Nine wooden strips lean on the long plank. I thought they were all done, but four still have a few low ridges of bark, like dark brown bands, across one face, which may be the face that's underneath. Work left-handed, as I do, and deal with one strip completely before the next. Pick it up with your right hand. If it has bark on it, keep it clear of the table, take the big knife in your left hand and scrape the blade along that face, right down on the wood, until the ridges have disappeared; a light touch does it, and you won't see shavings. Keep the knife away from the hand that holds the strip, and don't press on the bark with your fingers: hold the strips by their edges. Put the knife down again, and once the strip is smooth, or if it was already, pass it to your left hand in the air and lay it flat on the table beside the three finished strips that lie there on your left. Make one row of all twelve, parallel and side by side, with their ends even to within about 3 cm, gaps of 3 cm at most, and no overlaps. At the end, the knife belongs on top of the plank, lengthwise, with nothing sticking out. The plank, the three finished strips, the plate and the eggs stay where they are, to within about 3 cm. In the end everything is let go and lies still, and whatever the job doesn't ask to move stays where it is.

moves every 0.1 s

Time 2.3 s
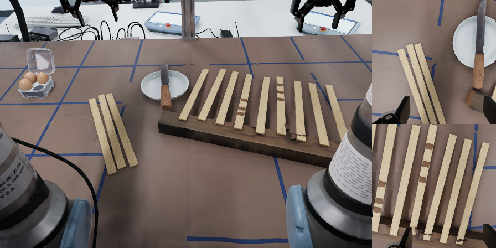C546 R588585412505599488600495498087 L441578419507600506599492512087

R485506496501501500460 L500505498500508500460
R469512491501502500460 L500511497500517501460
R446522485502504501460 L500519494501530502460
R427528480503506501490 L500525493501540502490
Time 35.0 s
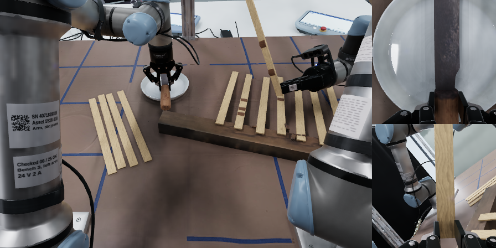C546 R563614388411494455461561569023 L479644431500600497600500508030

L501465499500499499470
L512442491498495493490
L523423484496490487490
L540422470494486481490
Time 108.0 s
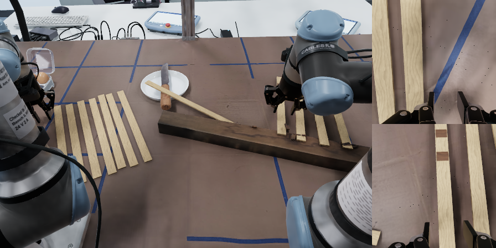C546 R570632387507595529597500475045 L378647400500600500408500460030

R458474509503472501500 L516422506500491501500
R445481512504462502491 L537418511500487501515
R436487514505455502491 L555420516500484501515
R431493515506451503491 L575436521500483500515
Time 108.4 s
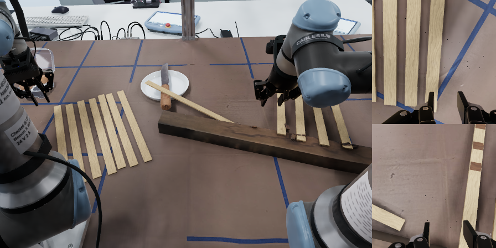C546 R558627390498595532600502502043 L386629402500600500412500452036

R429497515506450503490 L588450524500482500515
R428500515507449503500 L598466527501482500500
R428503515507449503500 L603478528501482500500
R428507515507449503500 L606485529501482500500
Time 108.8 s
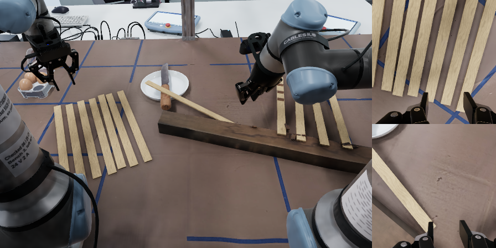C546 R542627394481593532590503543036 L408619408500600500420500439045

R428510516506448503500 L608491530500482500500
R431517516506449502500 L609493530500481500500
R435522516506450502500 L610495530500481500500
R447528514505462502500 L610495530500481500500
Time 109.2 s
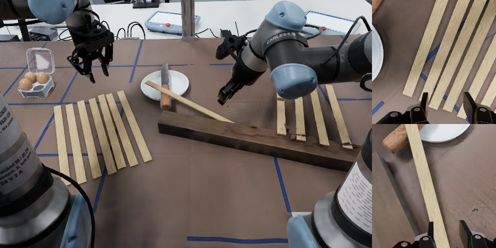C546 R525630398467591526564501577036 L434618414500600500431500428045

R457532512504474502500 L609495530500482500500
R472526509502485501500 L608495529500482500500
R482519506501492501500 L608495529500482500500
R490511503500496500500 L594496525500484500500
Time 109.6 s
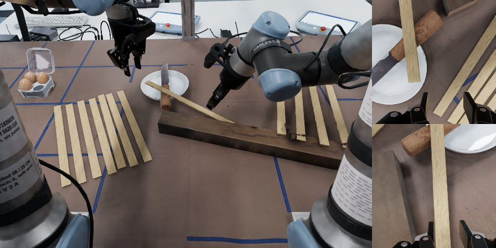C546 R517636401462590522550500586036 L460617421500600500443500418045

R495506502 L581497521500487500500
R497503501 L556498514500491500500
R499501501 L536499509500494500500
L520499505500497500500
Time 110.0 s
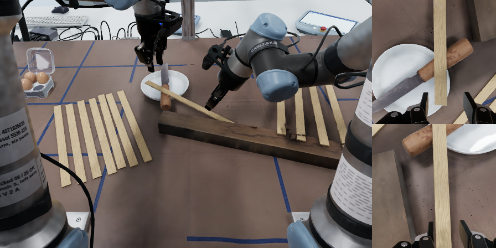C546 R517637401462590521549500587036 L475616424500600500450500413045

L510500502
L505500501
L503500501
hold
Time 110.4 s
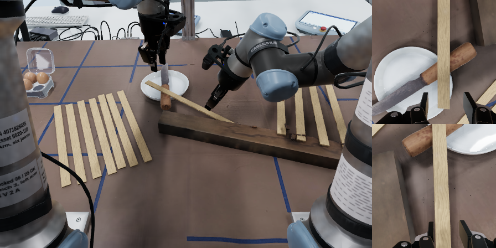C546 R516638401462590521549500587036 L477616424500600500451500413045

hold
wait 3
R495511502
R489523504
R486531505
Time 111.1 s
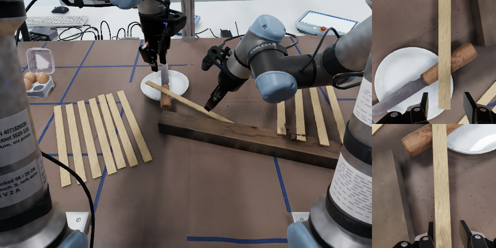C546 R516639402462590521549500587036 L477616425500600500451500413045

R483534506
R487527504
R491518503
R495510502501500500464
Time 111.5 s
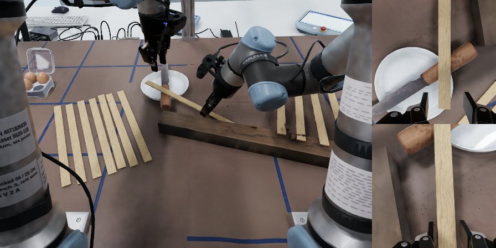C546 R513646403462590521549500587036 L477616425500600500451500413045

R498504501501500500464 L500500499
R499502500500500500464
hold
R499501499500500500474
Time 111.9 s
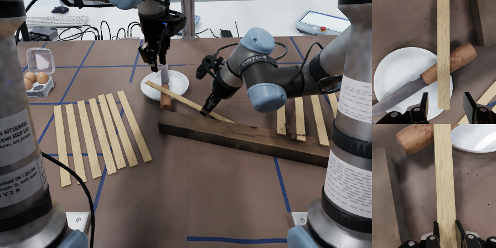C546 R512646403462590522549500587023 L477616424500600500451500413045

R499501499500500500476
R499489499500500500476
R500477499500500500476
R501459499496500494490
R502443500493500487490
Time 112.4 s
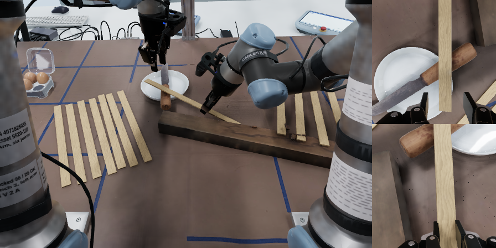C546 R512642403463591521549500587023 L477616424500600500451500413045

R504442500492500484490 L500500500
R505446500492500483490
R505460500494500488490
R503473500496500492490
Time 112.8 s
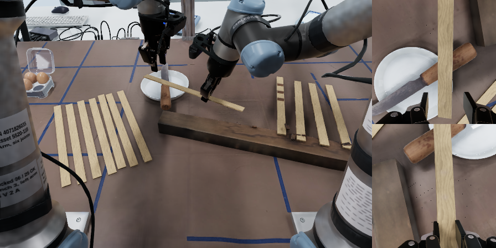C546 R513630403475596514549500587023 L477616424500600500451500413045

R502484500498500496490
R501491500
R500495501
R500497501
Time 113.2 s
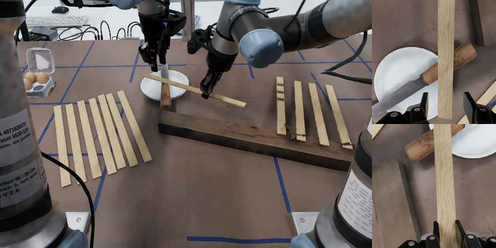C546 R514628402477597512549500587023 L477616424500600500451500413045

R500498501
hold
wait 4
L503514498
L506528496
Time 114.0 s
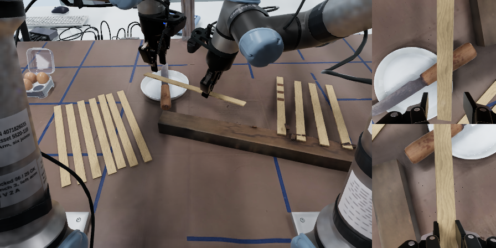C546 R514627403477597513549500587023 L477616424500600500451500413045

L506538496499500499500
L505544496
L504535497
L502524498
